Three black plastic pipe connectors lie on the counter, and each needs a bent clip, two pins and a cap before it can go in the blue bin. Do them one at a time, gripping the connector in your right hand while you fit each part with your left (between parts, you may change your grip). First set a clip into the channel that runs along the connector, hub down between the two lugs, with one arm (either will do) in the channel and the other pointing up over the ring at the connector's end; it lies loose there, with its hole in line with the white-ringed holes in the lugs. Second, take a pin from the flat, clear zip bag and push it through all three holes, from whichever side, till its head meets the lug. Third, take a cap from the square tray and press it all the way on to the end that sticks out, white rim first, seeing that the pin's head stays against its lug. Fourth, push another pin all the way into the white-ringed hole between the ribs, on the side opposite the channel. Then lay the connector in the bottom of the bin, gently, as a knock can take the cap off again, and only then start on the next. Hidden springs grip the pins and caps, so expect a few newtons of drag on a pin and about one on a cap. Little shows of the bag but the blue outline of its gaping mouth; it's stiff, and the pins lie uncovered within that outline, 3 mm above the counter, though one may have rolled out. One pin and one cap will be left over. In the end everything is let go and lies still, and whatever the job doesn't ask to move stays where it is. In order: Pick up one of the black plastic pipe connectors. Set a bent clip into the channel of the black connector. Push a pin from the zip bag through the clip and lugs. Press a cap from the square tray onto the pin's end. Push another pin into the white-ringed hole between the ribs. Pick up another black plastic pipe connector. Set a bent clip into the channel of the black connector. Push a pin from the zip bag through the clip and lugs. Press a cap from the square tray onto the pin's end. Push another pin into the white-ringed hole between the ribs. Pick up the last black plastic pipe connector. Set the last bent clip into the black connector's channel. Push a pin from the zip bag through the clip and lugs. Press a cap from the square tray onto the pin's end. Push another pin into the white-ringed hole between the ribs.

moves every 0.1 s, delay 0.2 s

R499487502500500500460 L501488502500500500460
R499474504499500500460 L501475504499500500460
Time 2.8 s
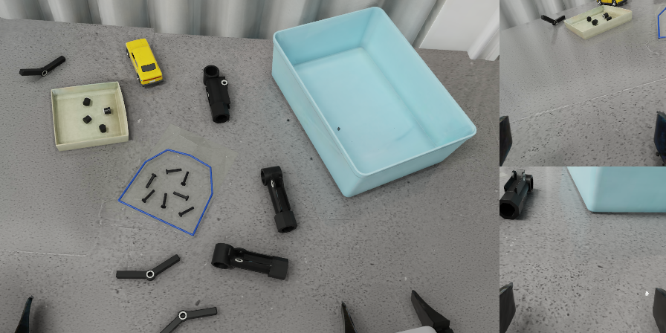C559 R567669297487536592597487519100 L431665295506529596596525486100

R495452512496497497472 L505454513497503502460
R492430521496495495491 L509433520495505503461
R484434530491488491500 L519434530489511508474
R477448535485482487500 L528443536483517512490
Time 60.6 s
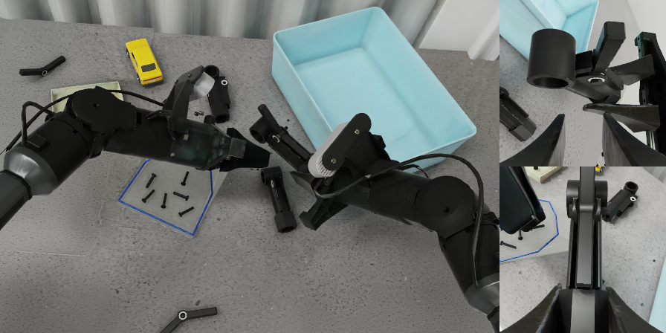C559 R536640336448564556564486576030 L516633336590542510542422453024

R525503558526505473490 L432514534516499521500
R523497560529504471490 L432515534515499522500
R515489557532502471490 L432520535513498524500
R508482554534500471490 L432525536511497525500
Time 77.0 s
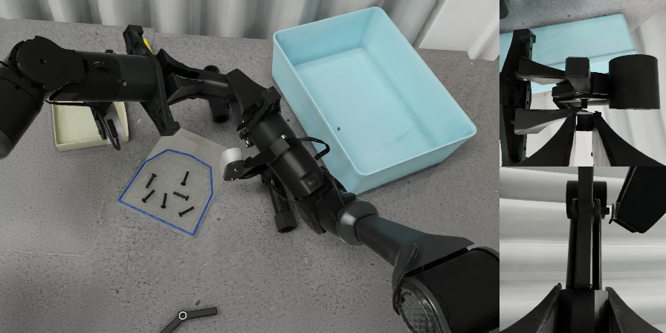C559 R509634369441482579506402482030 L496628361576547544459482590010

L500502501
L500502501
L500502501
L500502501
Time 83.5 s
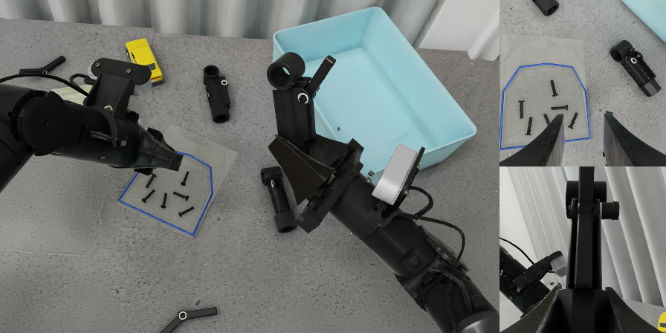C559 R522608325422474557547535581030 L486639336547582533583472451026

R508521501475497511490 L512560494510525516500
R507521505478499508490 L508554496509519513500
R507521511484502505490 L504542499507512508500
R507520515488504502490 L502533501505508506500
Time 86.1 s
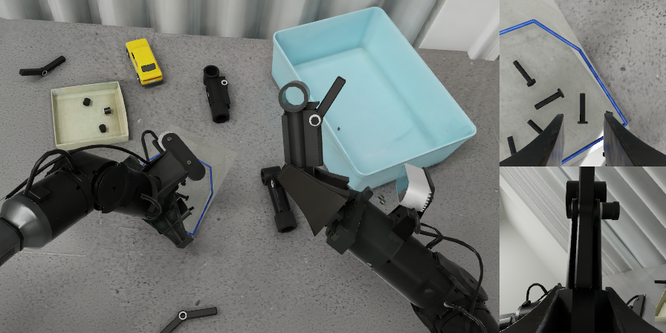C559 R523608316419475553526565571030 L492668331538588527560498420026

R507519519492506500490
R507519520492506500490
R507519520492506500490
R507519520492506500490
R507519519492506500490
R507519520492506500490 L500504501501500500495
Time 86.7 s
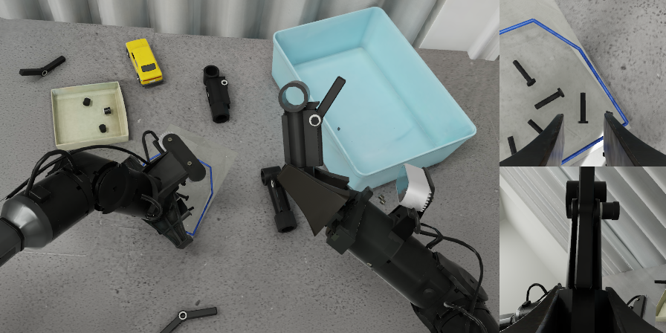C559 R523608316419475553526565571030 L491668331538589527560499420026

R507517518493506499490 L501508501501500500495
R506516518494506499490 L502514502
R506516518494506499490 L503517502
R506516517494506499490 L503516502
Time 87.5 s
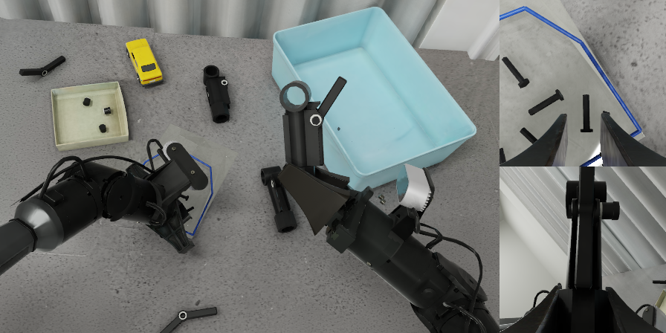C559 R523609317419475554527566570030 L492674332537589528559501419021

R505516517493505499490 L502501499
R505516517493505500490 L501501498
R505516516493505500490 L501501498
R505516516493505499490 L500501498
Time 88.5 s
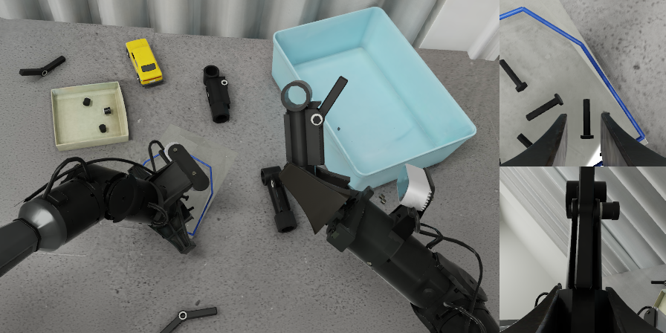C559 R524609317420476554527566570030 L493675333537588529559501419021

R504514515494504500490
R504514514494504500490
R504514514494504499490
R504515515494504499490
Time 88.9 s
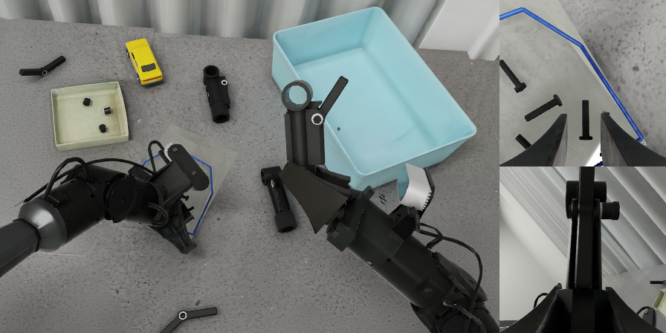C559 R524609317420476555528566570030 L493675333538588529560500420021

R504515515494504500490
R504514514494504500490
R504515514494504499490
R504514514494504499490
R504514514494504500490
R504515515494504500490
R504515514494504500490
R504514514494504499490
R504514514494504499490
R504514515494504500490
R504514515494504500490 L500501500499501501479
R504514514494504499490 L500501500499501501479
R504514514494504499490 L500500501500500500492
R504514515494504500490 L500501501500500500495
R504514515494504500490 L500501501500500500495
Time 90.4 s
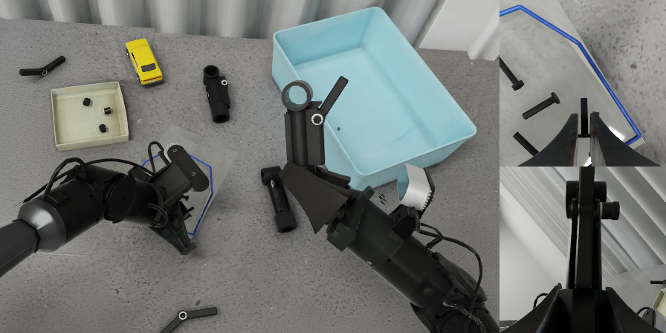C559 R524609317420476555527566570030 L493675332538588528559500420007

R504514514494504499490 L500500501500500500495
R504514514494504499490
R504514515494504500490
R504514515494504500490
R504514514494504499490
R504514514494504499490
R504514515494504500490
R504514515494504499490
R504514514494504499490
R504514514494504499490
R504514515494504499490
R504514515494504499490
R504514515494504499490
R504514515494504499490
R504514515494504500490
R504512513495504500490
R503508508497503500490
R503506505
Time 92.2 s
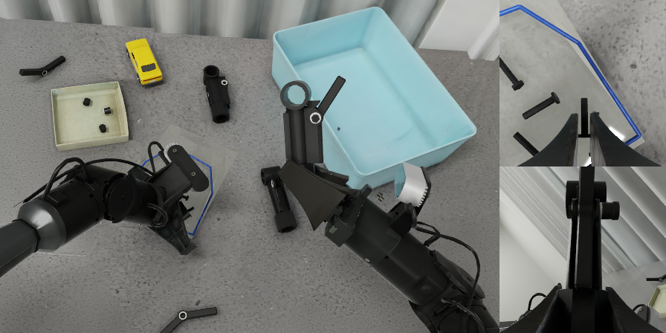C559 R524611319420478556528568567030 L493675332538588528559500419007

R502506505
R502505505
R502505505
R502505504
R502505504
R502505504
R502505504
R502505504
R502504504
R501503503
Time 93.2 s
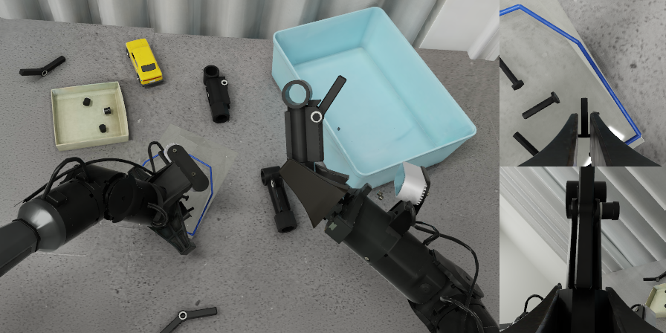C559 R524612320421478557529569566030 L493675332538588528559500419007

R501502502
hold
hold
hold
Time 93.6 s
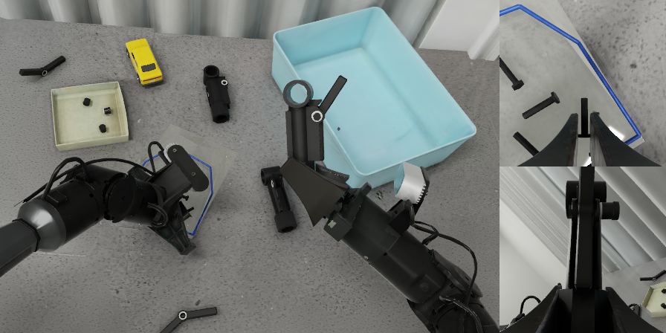C559 R525613321422479558530570565030 L493675332538588528559500419007

hold
L502488501500501500495
L503475502501502499495
L505452502503506497495
L506432502507510495495
L508416500513517491495
L511409497517523488495
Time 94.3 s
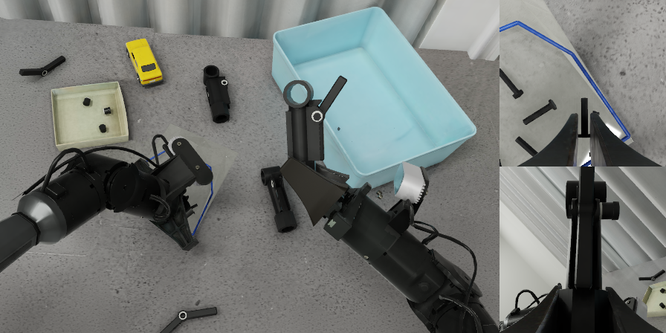C559 R525613321422479559530570565030 L494670332539589525556498417007

L514412495521527485495
L515416494524529484495
L516418492528529483495
L516418490530528483495
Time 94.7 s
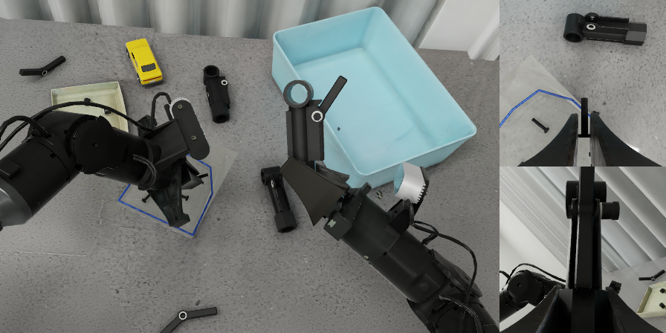C559 R525613321422479559530570565030 L497645333555579526534508406007

L519421487529523484495
L522424485526520485495
L529440485517512488495
L536455485509507491495
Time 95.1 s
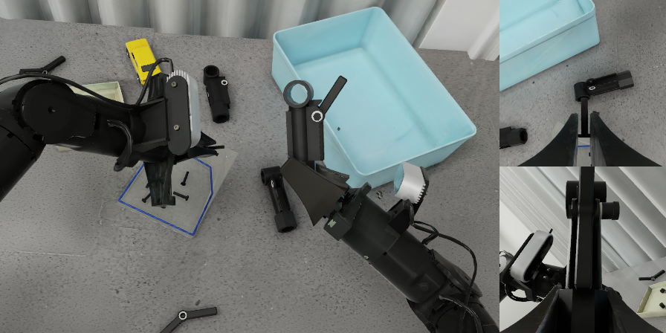C559 R525613321422479559530570565030 L502625333573563528508533406007

L534469487503503493495
L528479492500500495495
L517484497500499495495
L510485498500498495495
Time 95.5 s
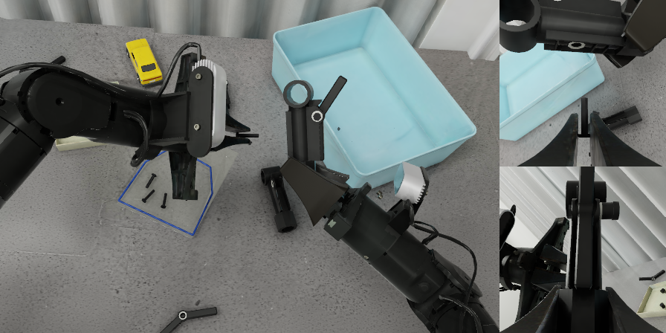C559 R525613321422479559530570565030 L512614330579556527501543410007

L505485499501498494495
L504485498501498494495
L504485498502499495495
L504485498501499495495
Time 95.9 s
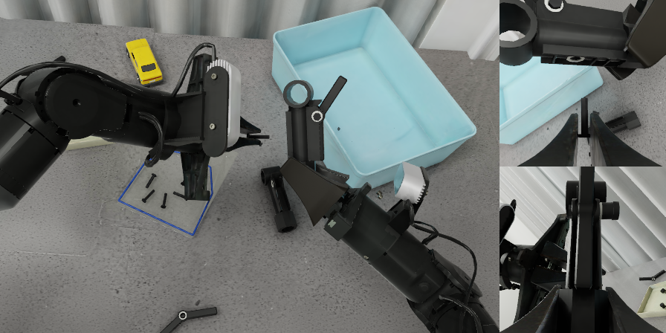C559 R525613321422479559530570565030 L514614330578556527501542409007

L504485497501499495495
L504485497501499495495
L504486497501499495495
L504485497501499495495
L504485497501499495495
L504486497501499495495
L504486497501499495495
L504486497501499495495
L504486497501499495495
L504486497501499495495
L505486497501499494495
L504487497501499495495
L502488497501499496495
L502489497500500496495
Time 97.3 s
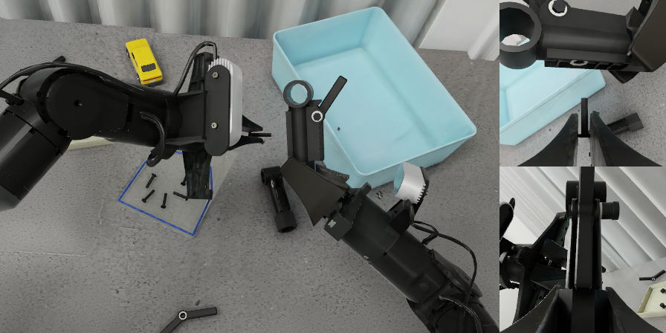C559 R525613321422479559530570565030 L514613330579555528502543410007

L501490497500500496495
L501489497501500497495
L501490497501500497495
L501490498501500497495
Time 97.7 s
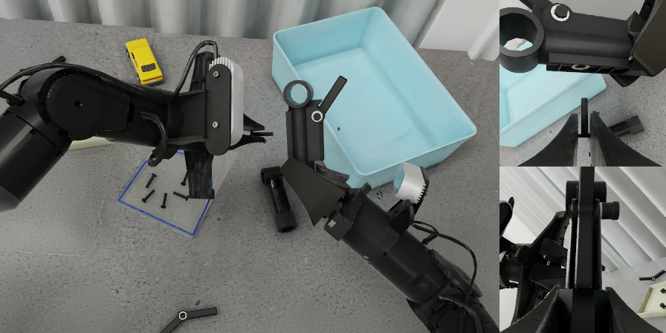C559 R525613321422479559530570565030 L515613330579555528502543410007

L500491498
L500491497501500497495
L500491497
L500491498
L500491498
L500491498
L500491498
L500491498
L500492498
L500493498
L499494499
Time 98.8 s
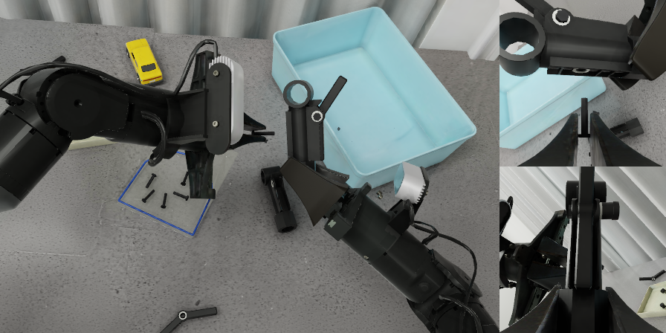C559 R525613321422479559530570565030 L515612330580554527502542409007

L499496499
L500496499
L500496499
L499497499
L499496499
L500497499
L500497500
L500497500
L502496499
L504495498
L506494498
L508495498
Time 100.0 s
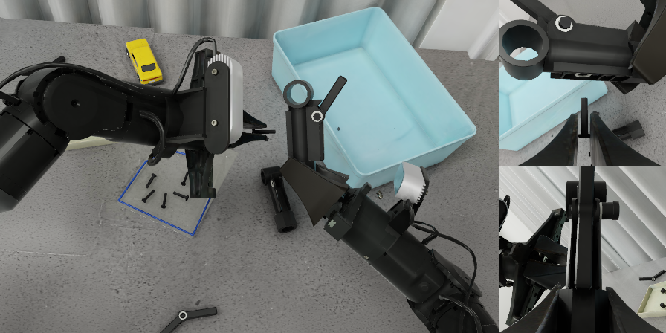C559 R525613321422479559530570565030 L515611330580553528503543410007

L507498500
L507501501
L505504503
L503505503
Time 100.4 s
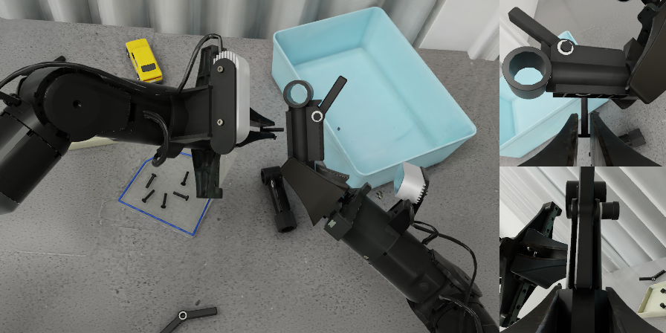C559 R525613321422479559530570565030 L517608328581551528503544410007

L502505503
L502504503
L502504503
L502504503
L502504503
L502504503
L501504502
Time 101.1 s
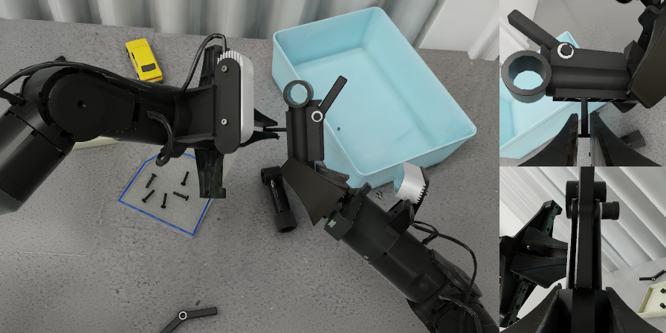C559 R525613321422479559530570565030 L518608328581551528503544410007

L500502502
hold
hold
L500501500
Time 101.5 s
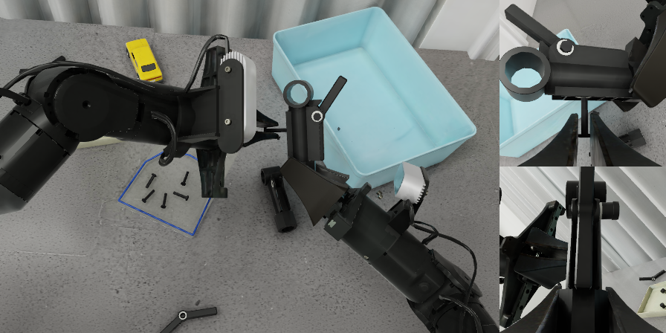C559 R525613321422479559530570565030 L518609329581552528503543410007

L501501501
L502501500
L502500500
L502500500
L502499500
L502499500
L502499499
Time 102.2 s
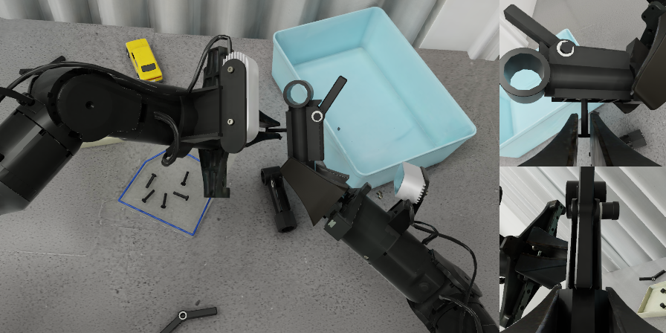C559 R525613321422479559530570565030 L519609329581552528503543410007

L502499499
L502499499
hold
hold
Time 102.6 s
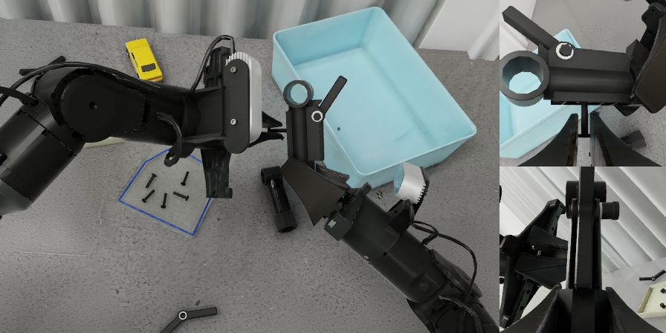C559 R525613321422479559530570565030 L519609329580552528503543410007

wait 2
L501499500
L503498499
L505497499
L507496498
L508496498
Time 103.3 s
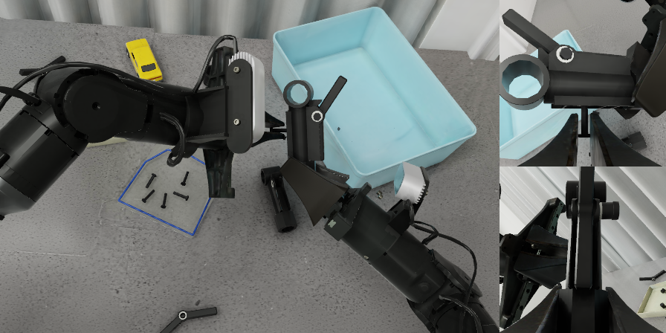C559 R525613321422479559530570565030 L520608329580552528503543410007

L509495497
R498501498 L509495496
R498501499 L508494496
R498501499 L506495496
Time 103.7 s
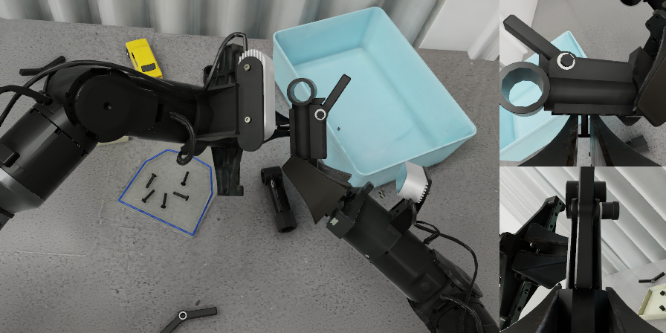C559 R526613321422478559530570565030 L522608329580553529504544410007

R498501499 L506494495
R497501498 L505495495
R497501498 L505495494
R497502498 L502497495
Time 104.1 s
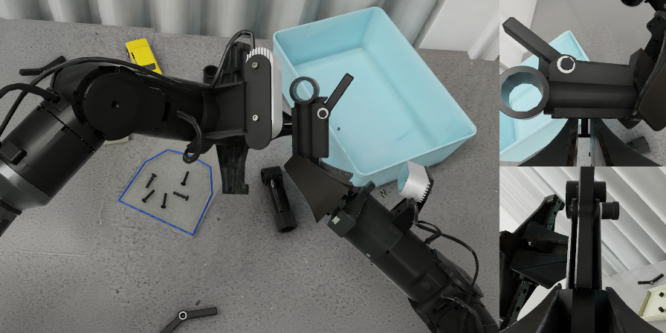C559 R526612322423478560530570565030 L523607330579554529503544410007

R497502498 L499499495
R497502498 L497501496
R497501498 L496502496
R497500498 L496501496
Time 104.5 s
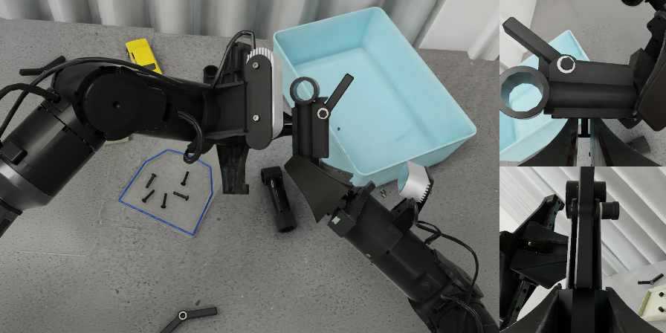C559 R526613322423478560530570564030 L523608330579554529504544410007

R497499498 L496500497
R498499499 L497499497
R499498499 L497499497
R499498499 L497499497
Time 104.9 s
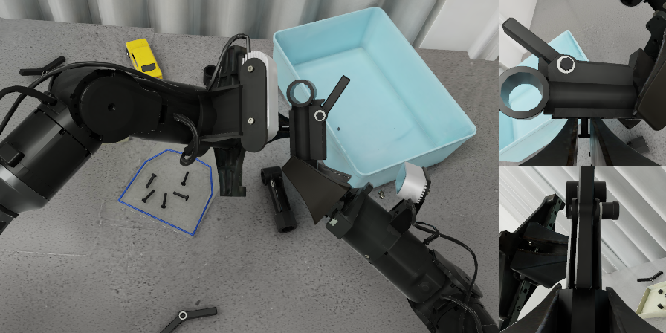C559 R526613321422479560531570564030 L523608329580553529504544410007

R499498499 L497499497
R499498499 L497498497
R499498499 L498498497
R499498499 L498498497
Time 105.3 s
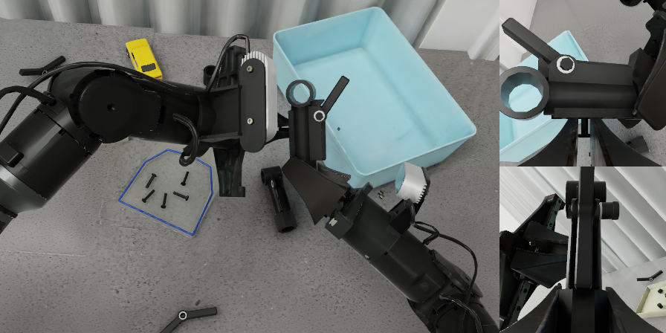C559 R525613321422479560531570564030 L522609329580553529504544410007

R499498499 L497498497
R499498499 L497498497
R499498499 L498498497
R499498499 L498498497
R499498499 L497498497
R499498499 L497498497
R499498499 L498498497
R499498499 L498498497
L498498497
L498498497
L498498497
L498498497
L499499498
L499499498
hold
L500499498
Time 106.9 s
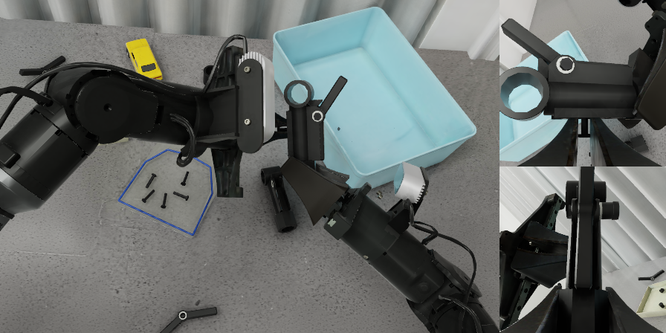C559 R525613321422479559530570565030 L522608329580553529504544410007

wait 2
L497501499499500500514
L494503500499500500512
L490505502499499500508
L488506503
L488504504
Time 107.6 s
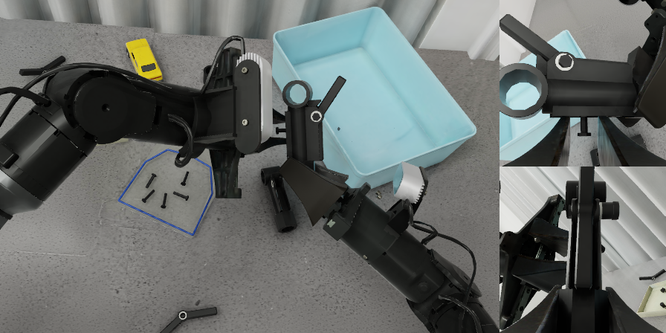C559 R525613321422479558530570565030 L521609329580553528503543410018

L490502505
L493500504
L496499503
L497498502
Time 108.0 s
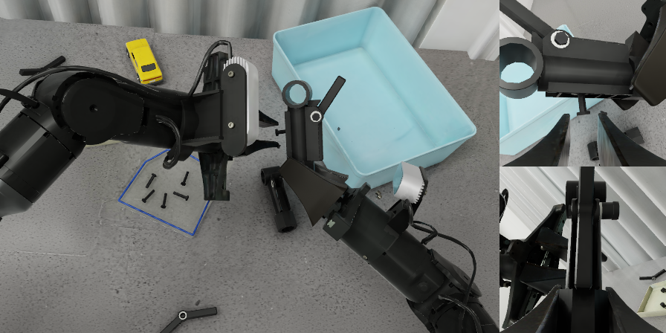C559 R525613321421479558530570565030 L519611329580553528503542409018

L497498502
L497499502
L497499502
L497499503
L497498503
L497498503
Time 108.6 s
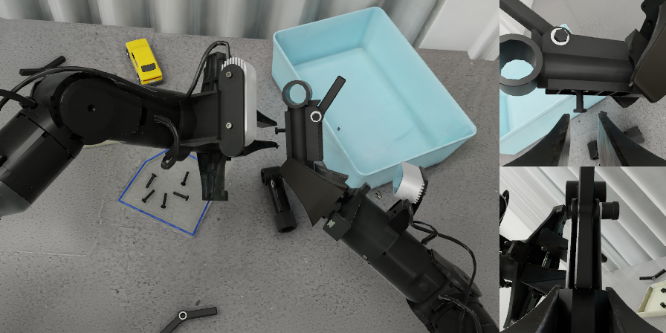C559 R525613321421479558530570565030 L518611329580553528503542409018

L498498502
L498498502
L497498503
L497498503
L497498503
L498498502
L498498502
L497498503
L497498503
L497498503
L497498503
L497498503
L498498502
L499498501
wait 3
